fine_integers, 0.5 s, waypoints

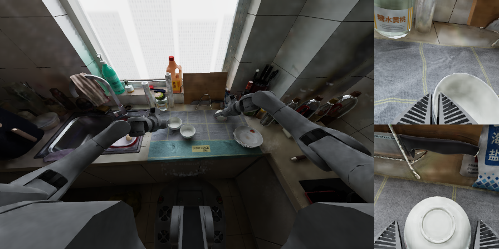R 677 -250 30, 56 12 -82, 21 -98 1, 111. L 583 166 43, 68 -26 -69, -13 -96 24, 9. Base. Head 0 50. Camera 50 25 650, 64 0 -76, 1 -100 0
67667,-25047,2994,-29248,-3158,-9213,11090,58261,16641,4341,26590,-455,10723,853,0,0,0,0,8650

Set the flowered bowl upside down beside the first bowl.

66539,-24794,8578,-28986,-2991,-9331,11972,58086,16400,7380,26544,-255,10593,0,-4,-1,-1,0,8636
